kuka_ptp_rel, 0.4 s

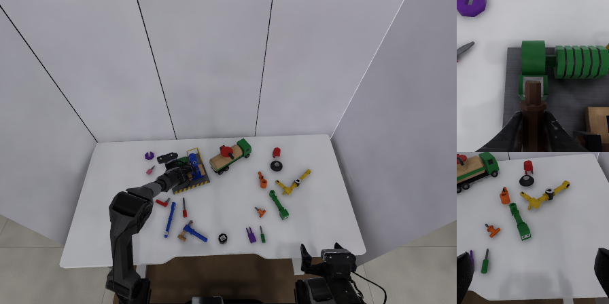R joints 10 -1 -27 -3 65 6, 99 -300 247, 85 9 -52, 7 -100 -5, 100. L joints -21 118 -71 56 30 -88, 463 229 54, 53 23 -81, 38 -93 -1, 16. Camera -105 -28 1071, 56 1 -83, 2 -100 -1

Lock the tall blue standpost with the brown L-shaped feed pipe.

L: PTP_REL {A1 2.24, A2 0.58, A3 -3.63, A4 -14.68, A5 1.60, A6 15.25}
L: GRIP(13.4)
